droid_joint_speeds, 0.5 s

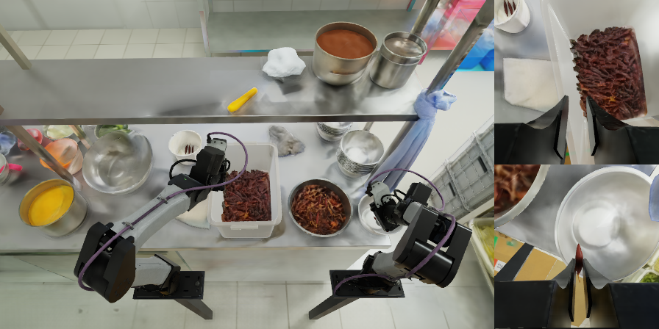R joints -34 79 26 -18 -22 -61, 208 -399 115, 46 14 -88, 49 -86 12, 9. L joints -31 74 47 -18 -14 -14, 308 157 255, 72 -14 -68, -19 -98 0, 23. Camera -171 48 1087, 54 1 -84, 0 -100 -2

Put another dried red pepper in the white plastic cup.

[-0.16, 0.14, 0.08, -0.04, -0.10, -0.34, 0.91, -0.43, 0.34, 0.33, -0.17, -0.23, -0.31, 0.72]
